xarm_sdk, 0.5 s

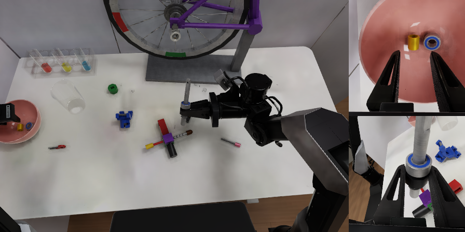R 345 -53 170, 6 100 -7, 82 -9 -56, 26. L 391 491 72, 17 6 -98, 15 -99 -4, 38. Camera 87 -3 696, 42 -3 -91, -7 -100 0
right.set_servo_cartesian([345.2, -53.3, 169.9, -97.2, -55.6, 2.3])
right.set_gripper_position(224)
left.set_servo_cartesian([391.0, 491.3, 72.1, -177.8, -10.0, 8.2])
left.set_gripper_position(333)

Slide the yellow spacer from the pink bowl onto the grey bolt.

right.set_servo_cartesian([345.3, -53.3, 169.9, -97.2, -55.6, 2.4])
right.set_gripper_position(0)
left.set_servo_cartesian([389.1, 492.9, 51.5, -180.0, -5.2, 9.5])
left.set_gripper_position(248)
